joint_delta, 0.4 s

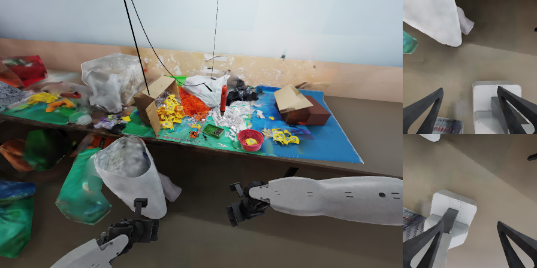R joints -71 -47 110 115 -133 -28 -59, 400 -98 150, 6 6 -100, 33 -94 -4, 89. L joints -22 56 -18 -127 88 40 -54, 355 284 147, 39 -1 -92, -1 -100 0, 89. Torso joints -246. Base. Head 0 44. Camera 160 57 849, 71 1 -70, 1 -100 -1

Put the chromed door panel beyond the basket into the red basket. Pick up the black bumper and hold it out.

R476505519498487510496499 L500500500500499500500500 B500500500
